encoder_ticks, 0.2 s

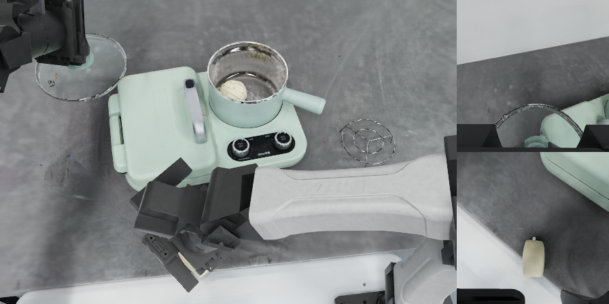R joints 74 95 70 -49 11 33, 98 7 87, 26 22 -94, 64 -77 -1, 74. L joints -14 90 82 -27 0 0, 431 191 240, 80 -21 -57, -25 -97 0, 27. Camera -116 7 760, 52 -7 -85, -12 -99 1
2889,3125,2850,1491,2171,2420,74,1883,3071,2982,1742,2050,2049,27

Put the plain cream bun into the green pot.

2890,3123,2856,1486,2189,2426,74,1883,3071,2982,1742,2050,2049,0
